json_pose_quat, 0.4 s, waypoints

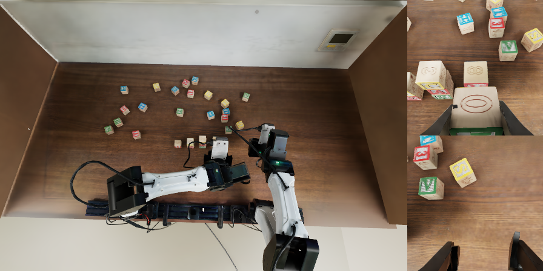R 285 -245 119, 63 15 -76, 3 -98 -17, 43. L 235 -83 144, 78 3 -62, 2 -100 -2, 30. Camera -9 -43 933, 36 2 -93, 4 -100 0
{"right": {"position": [0.285, -0.245, 0.119], "rotation": [0.087, -0.938, 0.017, -0.335], "gripper": 0.043}, "left": {"position": [0.235, -0.083, 0.144], "rotation": [0.012, -0.901, -0.006, -0.434], "gripper": 0.030}}

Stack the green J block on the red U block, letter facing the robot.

{"right": {"gripper": 0.044}, "left": {"position": [0.256, -0.082, 0.139], "rotation": [0.005, -0.862, -0.014, -0.506], "gripper": 0.019}}
